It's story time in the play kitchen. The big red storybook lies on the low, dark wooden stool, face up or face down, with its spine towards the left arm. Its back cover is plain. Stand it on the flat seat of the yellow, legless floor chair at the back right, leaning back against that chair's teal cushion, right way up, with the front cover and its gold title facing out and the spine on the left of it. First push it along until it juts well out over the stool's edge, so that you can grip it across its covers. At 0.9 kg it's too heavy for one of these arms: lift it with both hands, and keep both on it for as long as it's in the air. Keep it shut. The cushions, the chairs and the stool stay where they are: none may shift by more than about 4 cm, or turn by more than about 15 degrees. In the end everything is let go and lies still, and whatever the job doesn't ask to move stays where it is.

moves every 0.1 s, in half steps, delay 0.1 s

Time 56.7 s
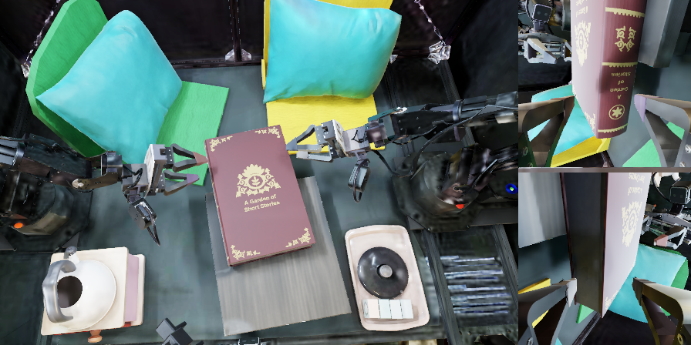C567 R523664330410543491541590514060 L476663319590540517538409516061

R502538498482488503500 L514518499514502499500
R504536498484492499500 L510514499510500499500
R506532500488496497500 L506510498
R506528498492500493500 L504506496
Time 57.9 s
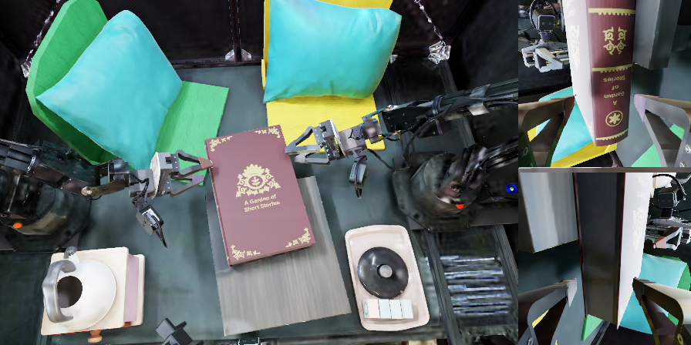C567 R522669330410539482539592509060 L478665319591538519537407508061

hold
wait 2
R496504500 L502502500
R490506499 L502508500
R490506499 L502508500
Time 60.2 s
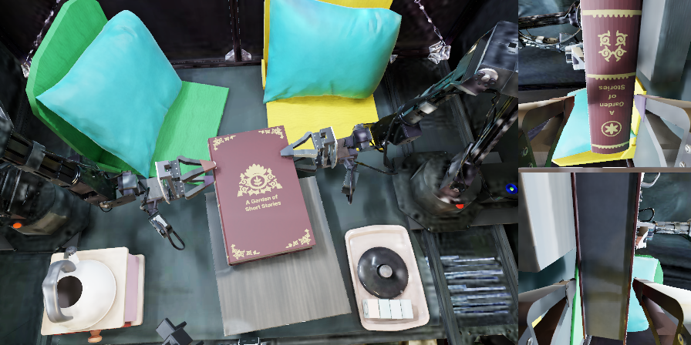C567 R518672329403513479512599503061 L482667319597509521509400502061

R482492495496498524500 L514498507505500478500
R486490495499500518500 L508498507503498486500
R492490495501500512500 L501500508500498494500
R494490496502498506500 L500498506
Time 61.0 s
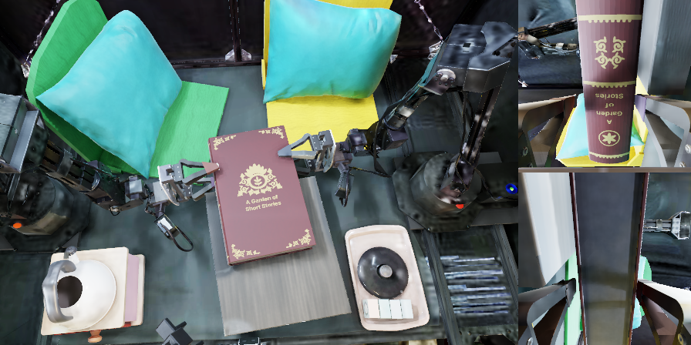C567 R516672329402502478502600500061 L485668319598498520498400500061

R498494498 L496500506
R498494498 L496500506
R500496496 L498500506
L498498504
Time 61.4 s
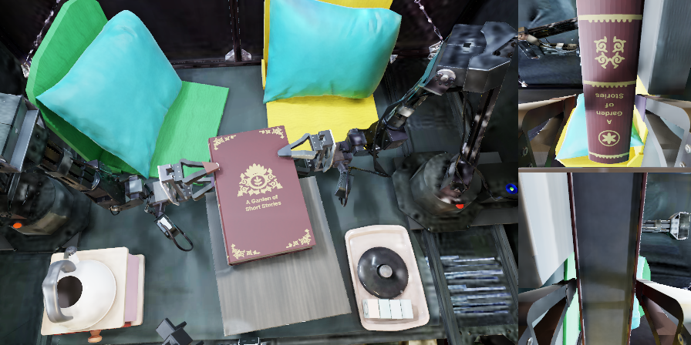C567 R515671328402501478501600500061 L485668319598498520498400500061

L498500504
L498500504
hold
hold
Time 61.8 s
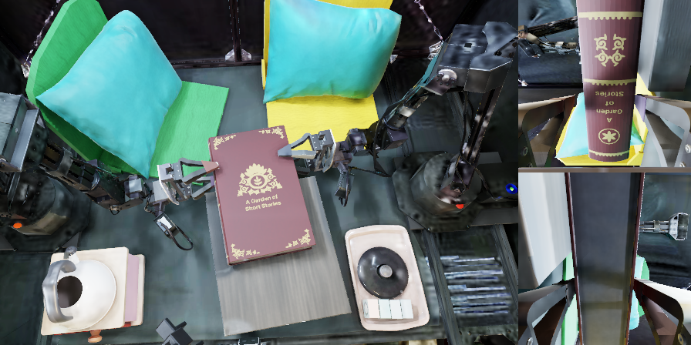C567 R515671328402500478500600501061 L484668320598498520498400500061

hold
R504502500 L500504500
R506502500 L500508500
R510502503 L504508504
R510502505500504500500 L507508509
R512502507 L511506509
R508504505 L512506501
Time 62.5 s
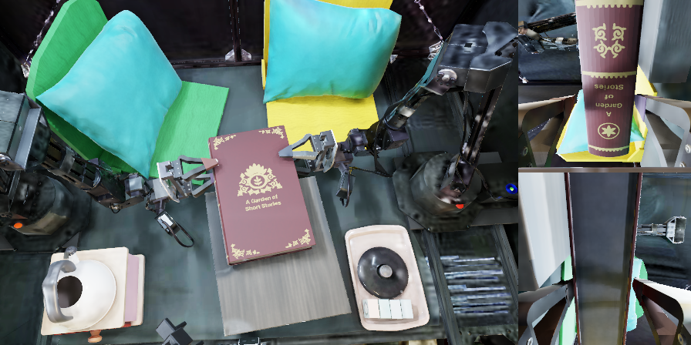C567 R516670328403500477499600502061 L484668322598498522498400499061

R506504504 L510508495
R506504504 L509506493
R506504504 L507510490
R504504504 L507508490
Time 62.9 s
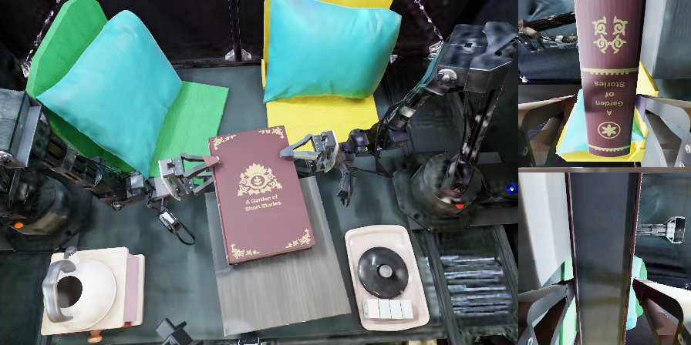C567 R517670328402500478499600501061 L485668323597498522498400499061

R502502504 L507508490
L507504490
L504502494
L502504494
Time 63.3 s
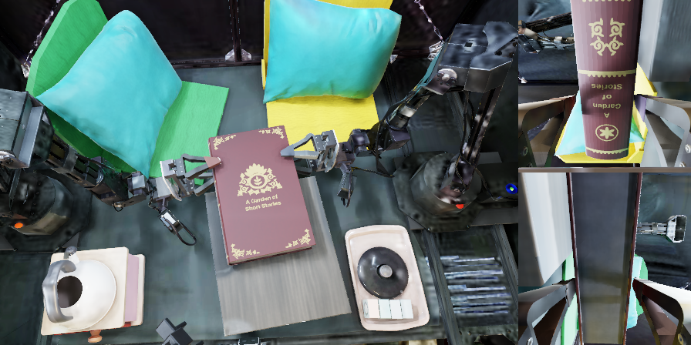C567 R517670328402500479500600501061 L485668323598498522498400499061

L502502496
hold
L500498496
hold
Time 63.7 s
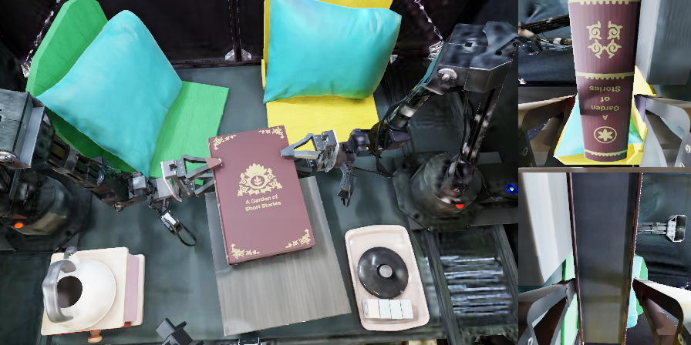C567 R517670328402500479500600501061 L486669322598498521498400500061

hold
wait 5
R500502500500500500460 L500498500500502500460
R500500500500500500460 L500498500500502500460
R500500500500500500460 L498498502500500500460
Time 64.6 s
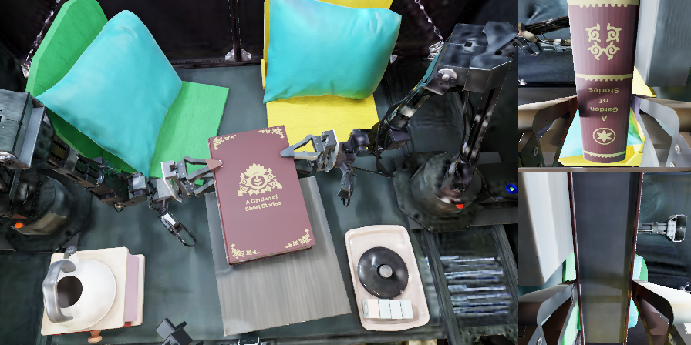C567 R517671328402500479500600501051 L486669322598498520498400500051

R500500500500500500460 L500498500500500498460
R500500500500500500460 L498500500500500500460
R502482506 L501478508502500498490
R503460514504500500490 L501458514504500500490
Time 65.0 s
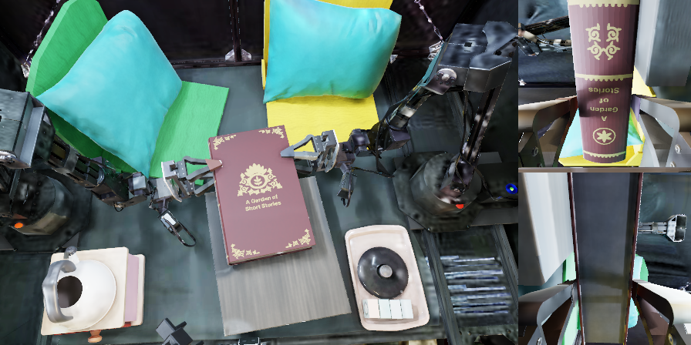C567 R517670328402500478500600501051 L486669322598499520499400500051

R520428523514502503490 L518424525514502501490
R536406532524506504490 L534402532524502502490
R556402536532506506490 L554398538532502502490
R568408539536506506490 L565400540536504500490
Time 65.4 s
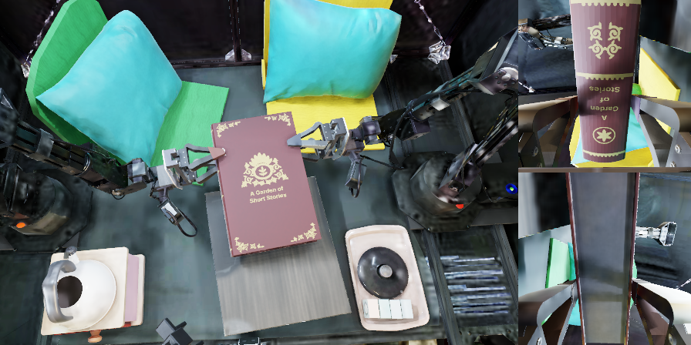C567 R521659332402502479499599512051 L489658325598499518501401489051

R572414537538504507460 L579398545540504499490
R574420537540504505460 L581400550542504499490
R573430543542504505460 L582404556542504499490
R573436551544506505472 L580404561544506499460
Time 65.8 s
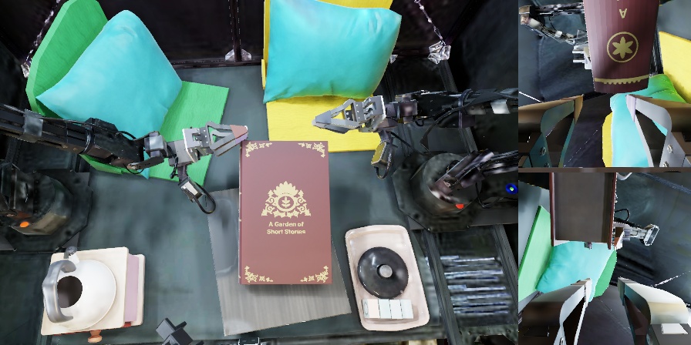C567 R534644339401503484497594534019 L502644332599498515503406466033

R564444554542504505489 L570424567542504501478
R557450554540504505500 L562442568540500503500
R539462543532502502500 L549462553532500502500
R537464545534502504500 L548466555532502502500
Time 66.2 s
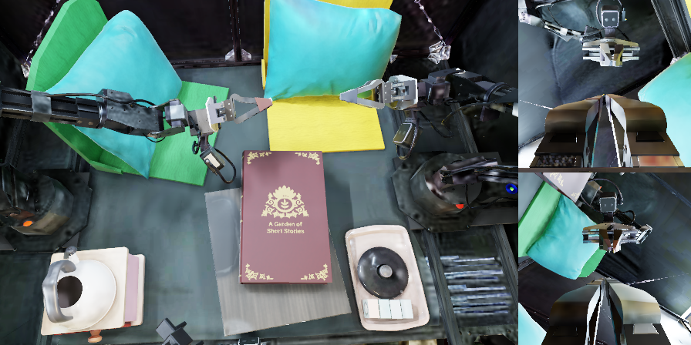C567 R547635348401504488497582557000 L514631342599495511502418443000

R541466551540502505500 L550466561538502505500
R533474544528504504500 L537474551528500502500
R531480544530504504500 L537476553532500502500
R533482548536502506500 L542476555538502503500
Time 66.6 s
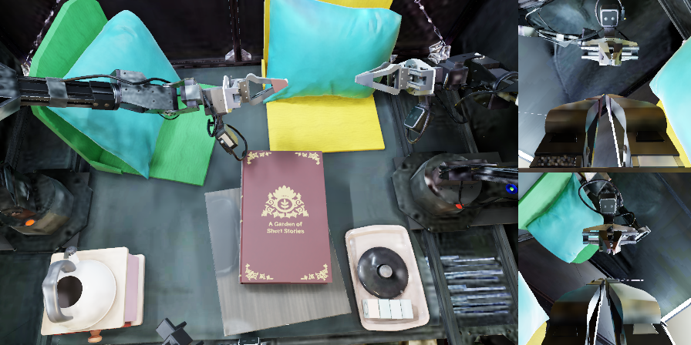C567 R553631353401504490496570572000 L520628348600495507502430429000

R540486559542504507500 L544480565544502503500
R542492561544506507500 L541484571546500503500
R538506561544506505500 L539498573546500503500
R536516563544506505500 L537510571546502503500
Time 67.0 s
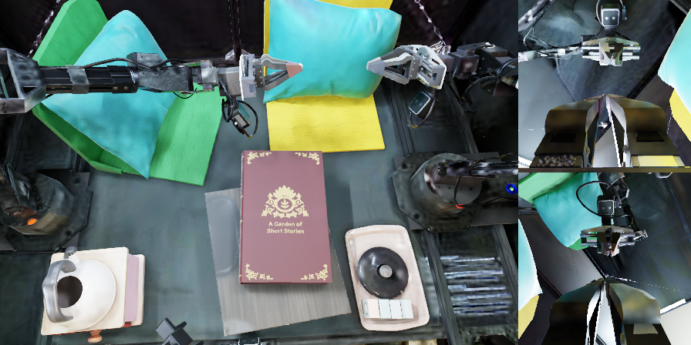C567 R559631361400503493495552586000 L527627356600497504501448414000

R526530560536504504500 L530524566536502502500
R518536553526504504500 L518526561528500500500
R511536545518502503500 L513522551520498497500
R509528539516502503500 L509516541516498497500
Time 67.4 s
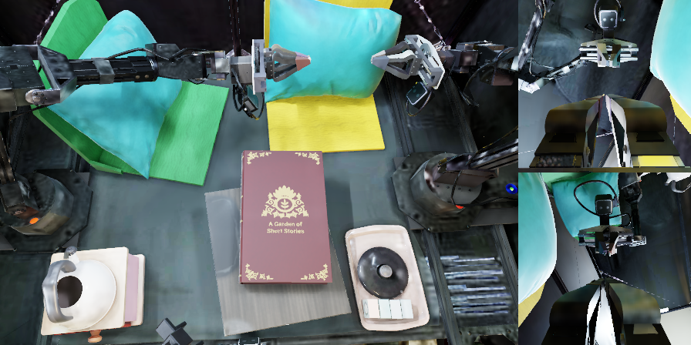C567 R563637369400502495496534594000 L532634366600499501501466406000

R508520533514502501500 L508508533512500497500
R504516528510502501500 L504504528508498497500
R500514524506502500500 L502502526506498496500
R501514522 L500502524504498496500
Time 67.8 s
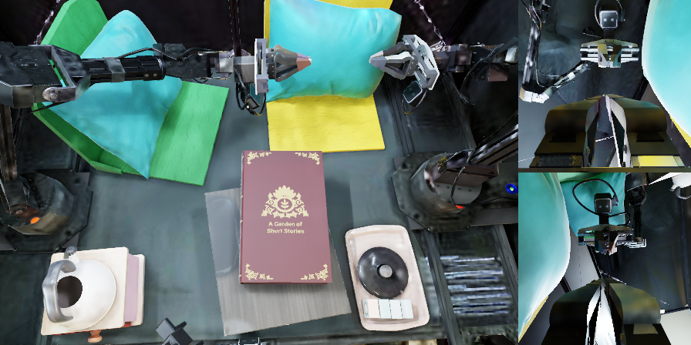C567 R564642373400501495496530595000 L533639369600500500500471404000

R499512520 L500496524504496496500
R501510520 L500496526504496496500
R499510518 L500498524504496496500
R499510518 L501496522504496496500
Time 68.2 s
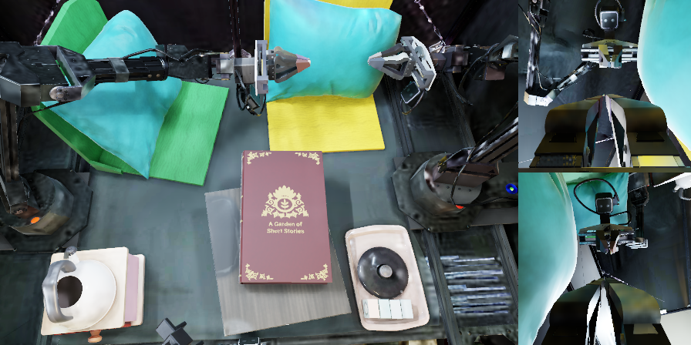C567 R565644374400501496496530595000 L533642370600500500500471404000

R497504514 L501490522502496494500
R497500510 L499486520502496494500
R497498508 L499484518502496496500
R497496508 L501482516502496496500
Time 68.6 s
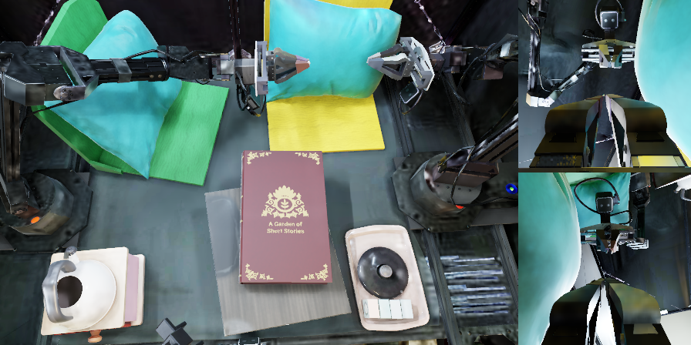C567 R565645375400501496497531595000 L533643371600499500500471404000

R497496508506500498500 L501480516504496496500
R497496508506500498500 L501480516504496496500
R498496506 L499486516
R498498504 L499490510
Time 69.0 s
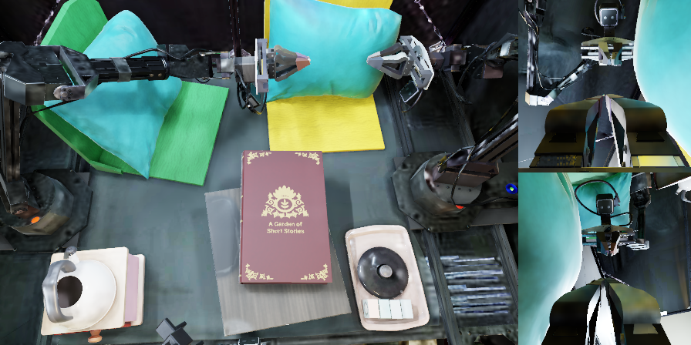C567 R565645376400501496497529596000 L533642372600498501500472404000

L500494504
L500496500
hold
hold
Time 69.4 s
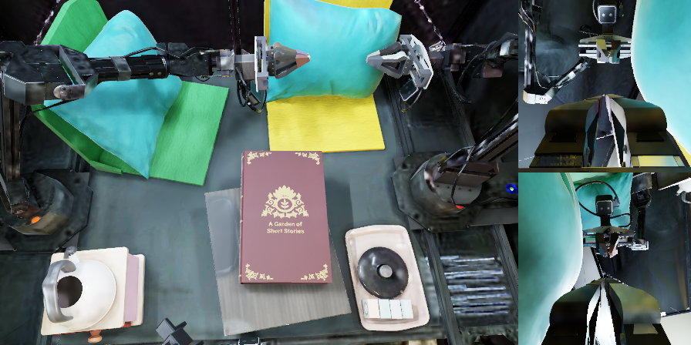C567 R564645376400502496497528596000 L533641373600498502501472404000

R501496488500508496540 L497496490494500504540
R502494476499516492540 L493492484487500507540
R485498455497524488540 L486486471483500511540
R470506442495530484530 L481470461481500511529
R468508446497526486517 L483474459483500509516
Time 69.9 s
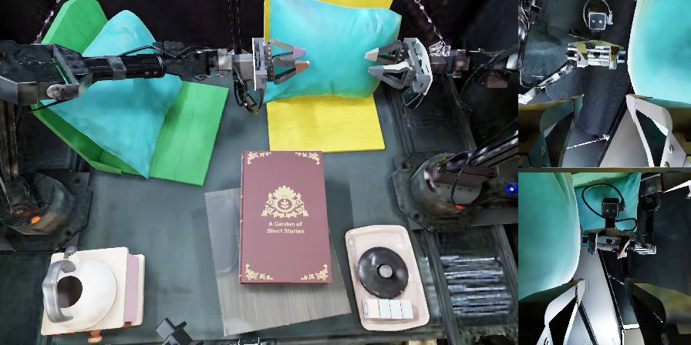C567 R563643372400507506508526596048 L531641373600503503504465406049

R460516445497516488506 L481474457484498507506
R454522445495512488500 L479476456484496507500
R446524440495508486500 L475474456482494507500
R465520460495506490500 L482478465488496503500
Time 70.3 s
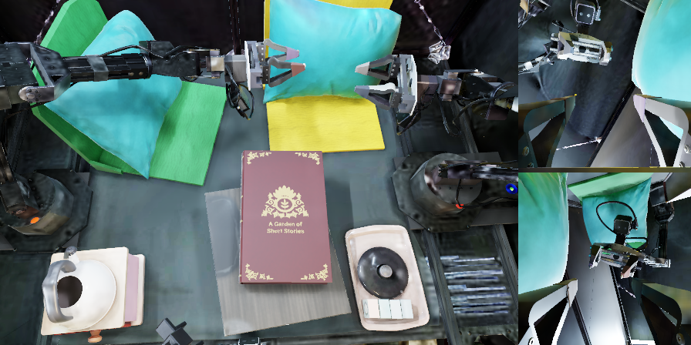C567 R555645362403516517520524595059 L528637368600508506509456410059

R467520460495504492500 L476480462486496503500
R461522455493504489500 L469478460480492503500
R459522451493502489500 L471480458480494503500
R461522447493500487500 L463480449478492503500
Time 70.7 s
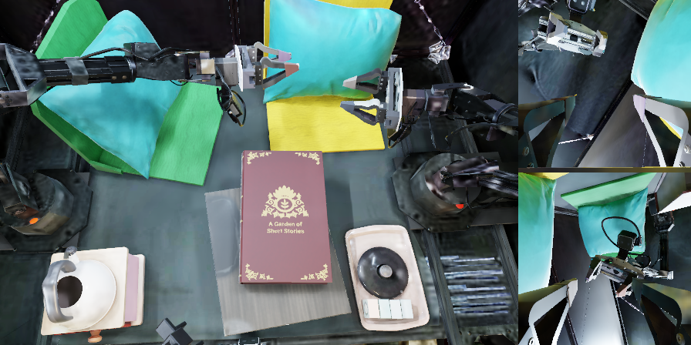C567 R548647354404521518523523595059 L523633364599510510514449415059

R462524445491502485500 L454482445474490502500
R473520458493500489500 L465488454480494503500
R473520456491500487500 L461496453478494503500
R473518456491504485500 L451502449474492502500
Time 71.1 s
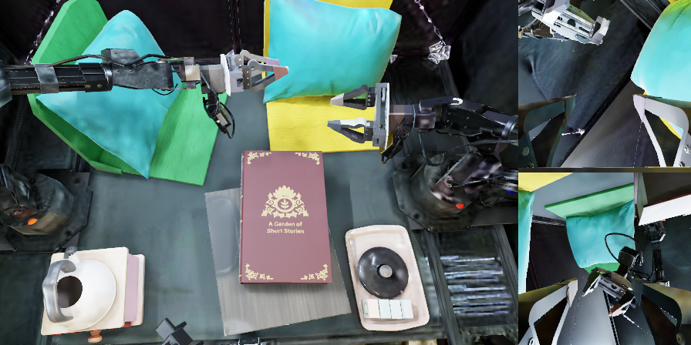C567 R541648345405527517523523594059 L517630358598513514519439423059

R465516431489500481500 L442506434470492502500
R465510427491498479500 L439510430468492502500
R471508428492500475500 L438520434468492504500
R475506428492504473500 L440526438468494504500
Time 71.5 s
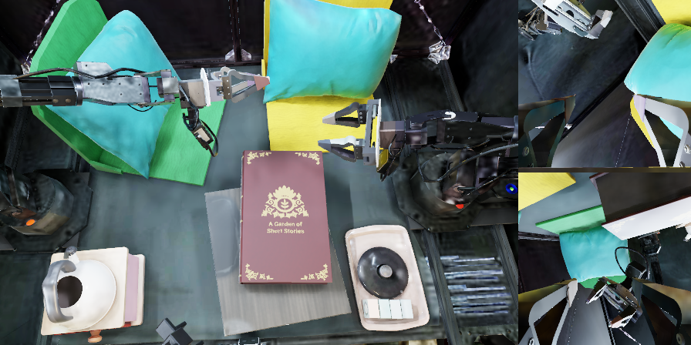C567 R536651333408538514525525593059 L507629349597516517523427435059

R483508449493504480500 L459524453476496504500
R490506447499502478500 L461530457478498505500
R492506443500504474500 L457530457476496504500
R492506437498502474500 L461530459478496505500
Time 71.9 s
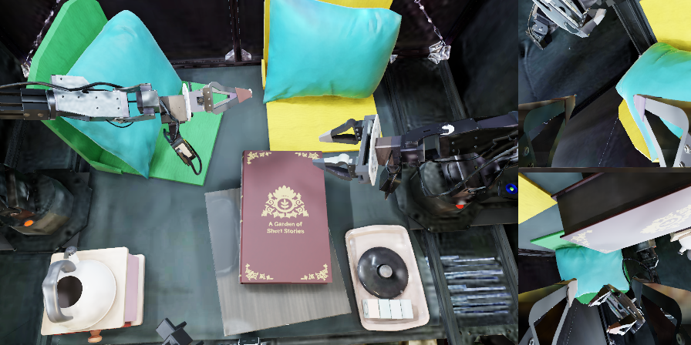C567 R534651323414549514530526592059 L499631342596519519526419447059

R498506434500502472500 L463532457478498507500
R504506434500506468500 L461538457478498507500
R507506428500504468500 L461538459478498507500
R509504426500504468500 L461542459476498506500
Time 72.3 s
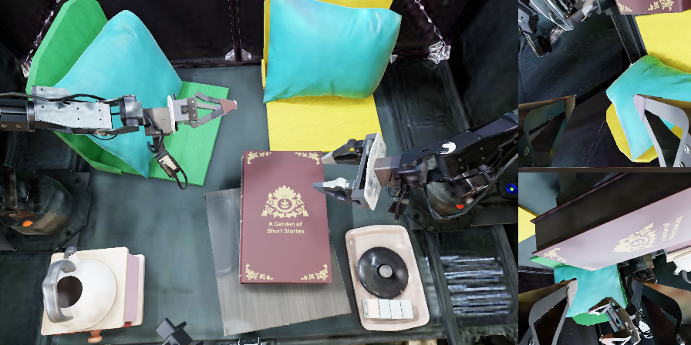C567 R534652310424564514535523591059 L492634337596523519529414458059

R511502427500504468500 L461546459474496506500
R513504431500504470500 L464546464476496506500
R513504429500504470500 L466548462477498509500
R513502425500506470500 L466552462477498509500
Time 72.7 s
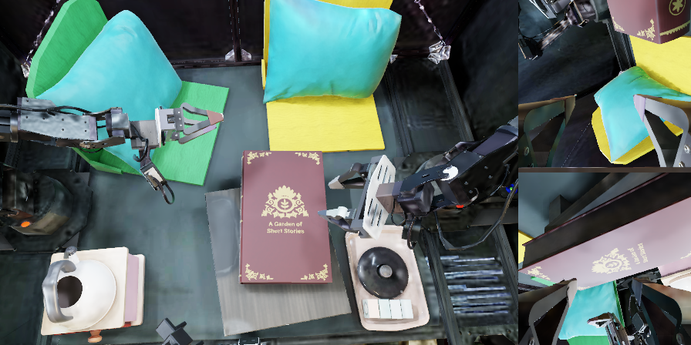C567 R537653296439578514542517589059 L486638331595527518531409472059

R511502431500506472500 L468552466477498509500
R509506428498506472500 L470558464477498509500
R507506426496508470500 L472562466476496506500
R507508432496506472500 L476560466478496507500
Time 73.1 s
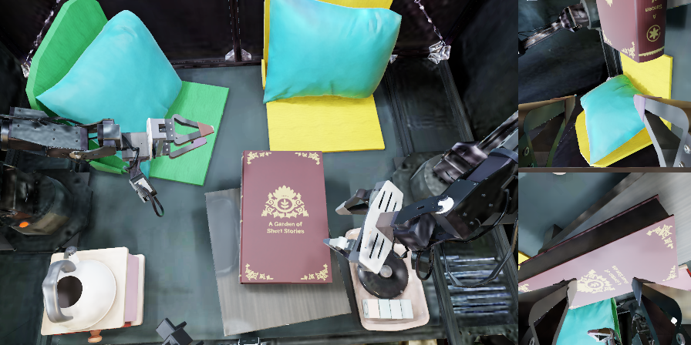C567 R539654282455588514548510587059 L481645327594531517533407486059

R504508434496506474500 L480560469480496507500
R502510440496506476500 L482562471482498507500
R501510448497504478500 L484562475484498507500
R501508456497502482500 L485560479485498507500
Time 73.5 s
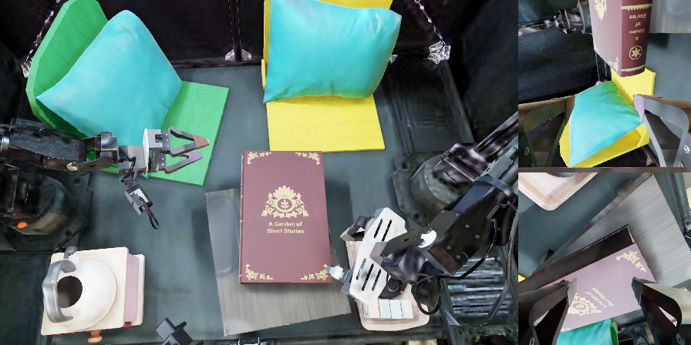C567 R540656273469594512551506586059 L479650324593532516534406495059

R500506470499502488500 L489550481489498507500
R500506476501502490500 L491546483489500507500
R499504480501500492500 L493544484491500507500
R501504482500500494500 L493542485494500506500
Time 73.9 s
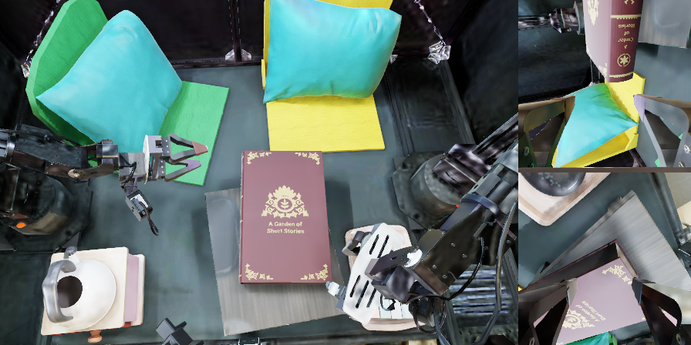C567 R540657267477597511553503585059 L478654322593534516534406502059

R499504484500500494500 L493542485494500506500
R499504484500500494500 L491542485495500508500
R499504484500500494500 L491544487493500508500
R501502484500500494500 L493540485495502508500
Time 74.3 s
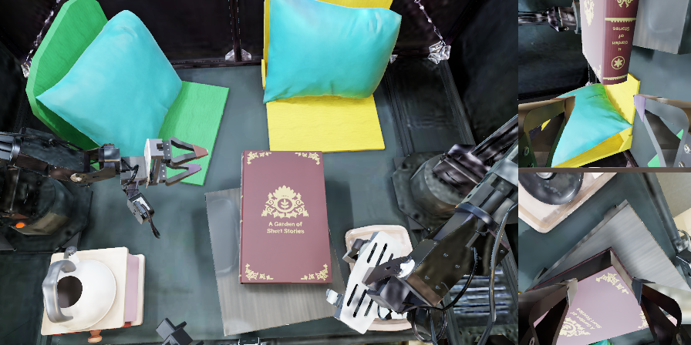C567 R541659264482598511553501585059 L478657321593534516534406505059

R499498492 L493536487495502508500
R498498496 L493530487498502506500
L493528489498502506500
R498496500 L493528489498502506500
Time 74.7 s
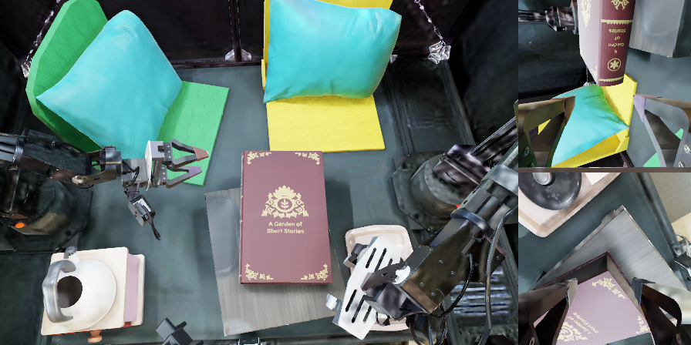C567 R541659262483598511553500585059 L478658321593534516533406506059

L493526491500502506500
R498498502 L493528489499502508500
L495522492500502506500
L496512496
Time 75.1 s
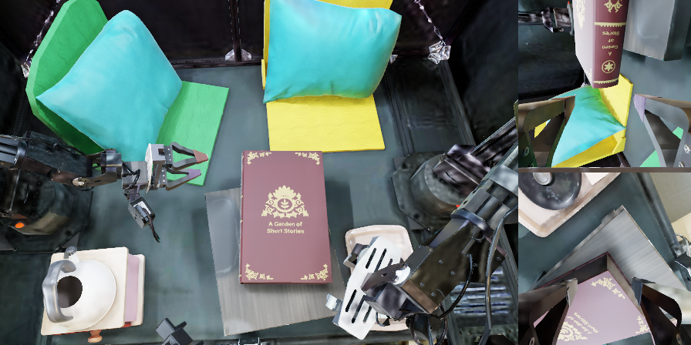C567 R541659262483598511553500585059 L477661320592536515536407506059

L496506500
hold
hold
hold
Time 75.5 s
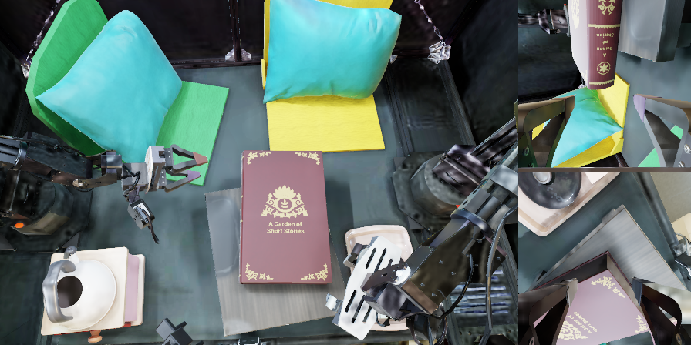C567 R541659262483598511553499585059 L477662320592537515536407506059

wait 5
R498528502
R494558502
R493572512
R491568521
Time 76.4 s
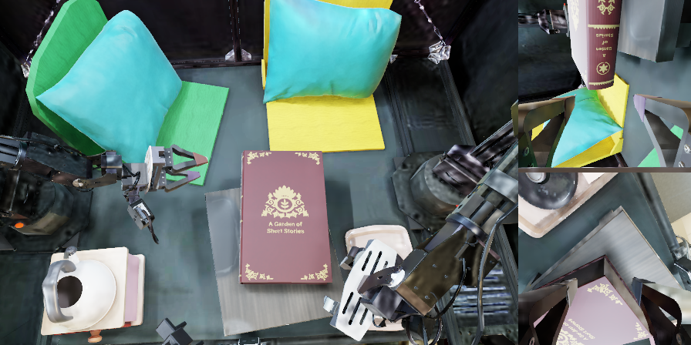C567 R540664262482598511552500586059 L477662320592537515536407506059

R488550535
R485534543502506498500
R484518553502498498500
R486512561502490498500
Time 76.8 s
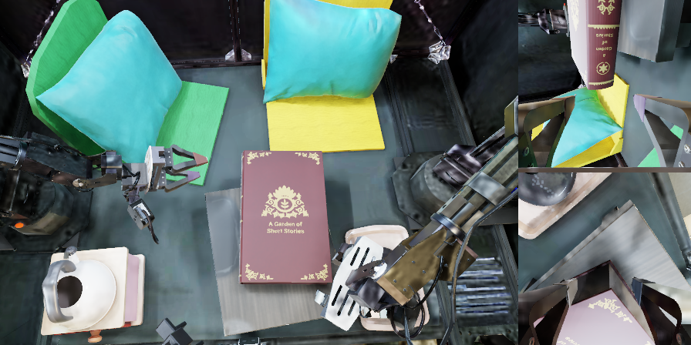C567 R537672267483598511551499586059 L477662320592537515537407506059

R485504567500486498500
R481502571500488500500
R480502565
R482502559502498500500
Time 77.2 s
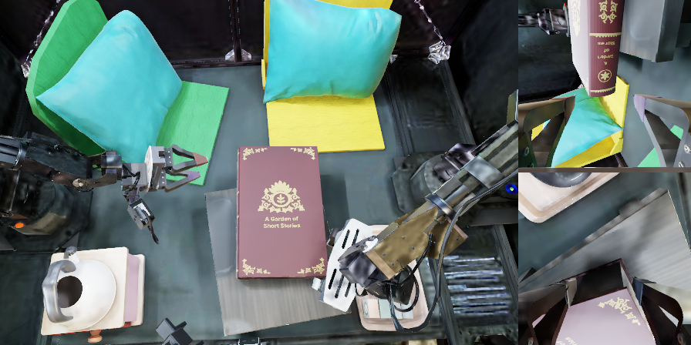C567 R536672272483598508542500591060 L477662320592537515537407506059

R488504553502496500500
R488502553
R489502549502500500500
R489502545504500500500
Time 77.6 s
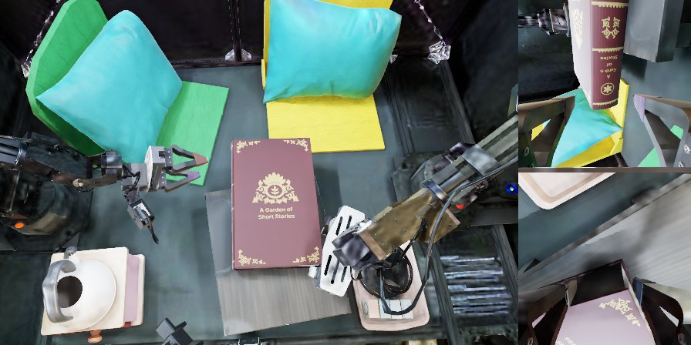C567 R534672278482598507536500593061 L477662319592537515537407506059

R493502538
R494502536
R491504538502502500500
R491502542502500500500
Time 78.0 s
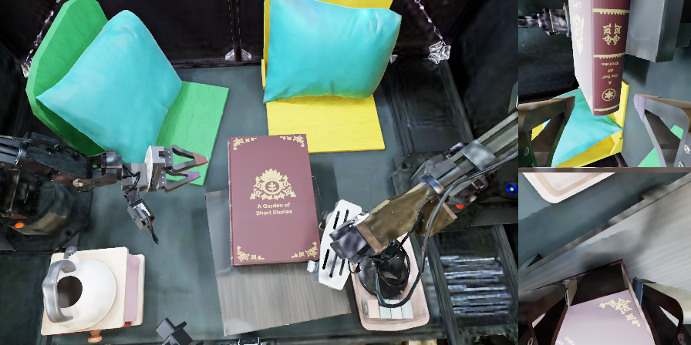C567 R534672280482598507535500594061 L477662319592537515537407506059

R491502540
R494502534
R494502528
R496502526
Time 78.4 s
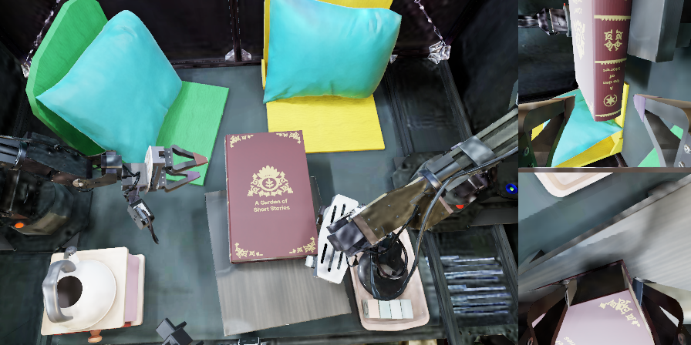C567 R533672282482598506533500594061 L477662319592537515537407506059

R496502526
R496504526
R496502524
R499504522
R499502514
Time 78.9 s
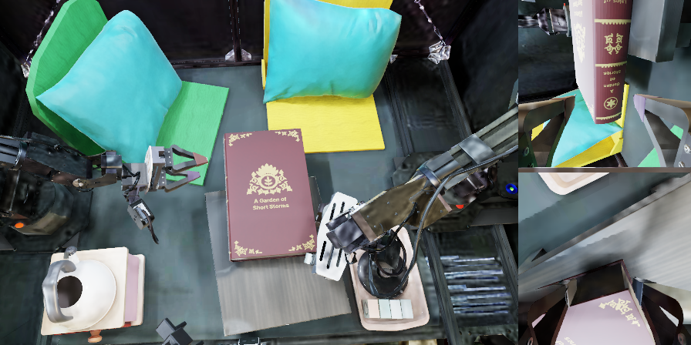C567 R532672283482598507533499594061 L477662319592537515537407506059

R499502510
R499502508
R499502508
R502502504
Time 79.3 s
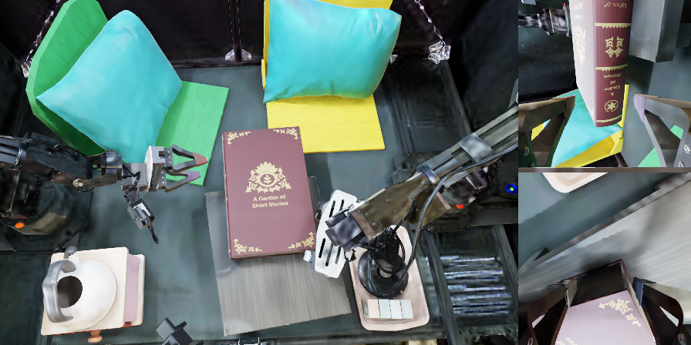C567 R532672284482598507534499594061 L477662319592537515537407506059

hold
hold
R510494495 L504502500
R519486483 L508504501
R522466475491504513500 L510506501500502500500
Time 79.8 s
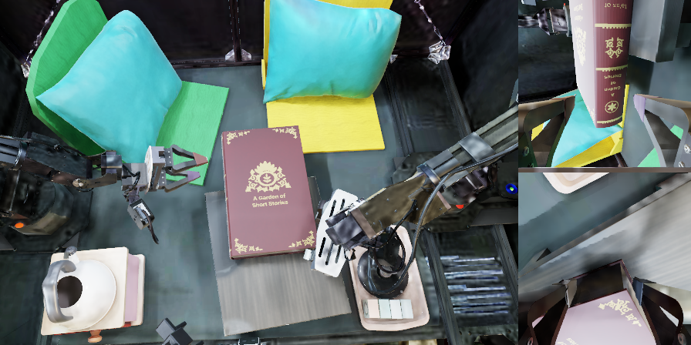C567 R533672285483598509537498593061 L477662319592537515536407506059

R524450466482504525500 L512508503
R524450470478508533500 L512508505
R526458476476510532500 L512506505500502500500
R523468488478512533500 L512508503
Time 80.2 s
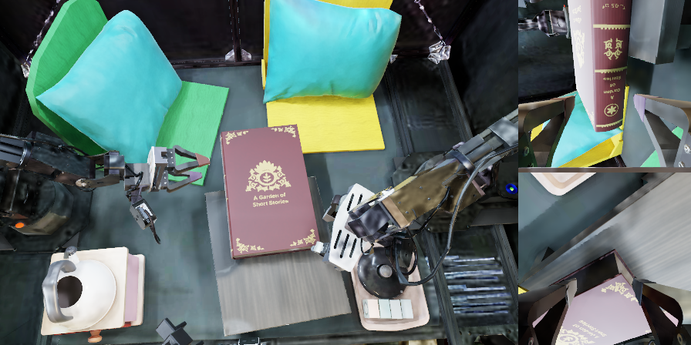C567 R536664285466594502545515588060 L478663319592537513536407506059

R520476499478512531500 L512508505
R517484511478514531500 L514506505
R514492523478516529500 L514508505500502500500
R508498537480518529500 L514508505
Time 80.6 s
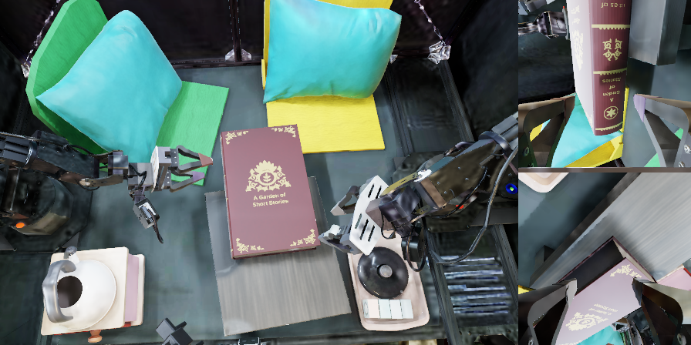C567 R538660290448585496550535579060 L479664320592537512536407506059

R505502546482520529500 L512510505
R500506554482520529500 L512508503502502500500
R500512556482520529500 L514506505
R498514562482520529500 L514508505
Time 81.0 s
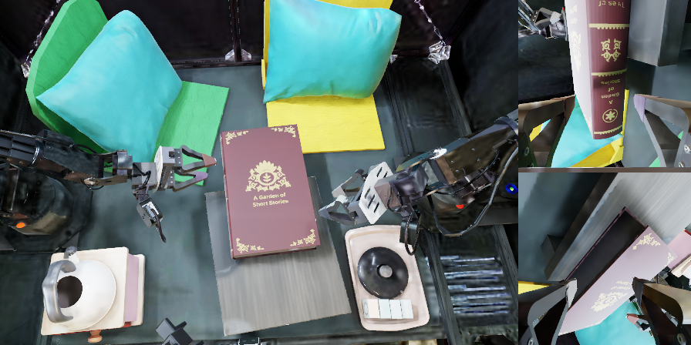C567 R538660301434575497554550568060 L481665320592537512537407505059

R496516562484520529500 L512508505500502500500
R496510534489512519500 L510506503
R496512534489510517500 L508506505
R495516542485512521500 L510506505
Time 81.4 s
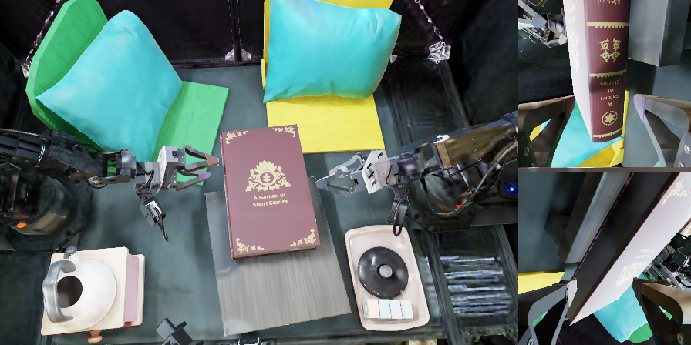C567 R538662313422563502552564556060 L482665321592537511537407505059

R494514534487512515500 L510506505
R492516534483512517500 L510506505
R488518529479510519500 L510506505500502500500
R490518529481510513500 L508506505
